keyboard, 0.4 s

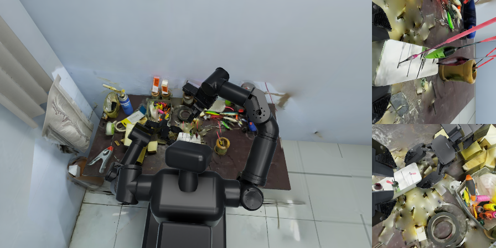R 42 1036 637, -29 96 0, 60 18 78, 22. L -17 1225 600, 86 50 -10, -11 0 -99, 63. Camera 1260, 1 86 50, 100 -1 0

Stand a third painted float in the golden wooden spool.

R> f1 s1 x22 L> x41
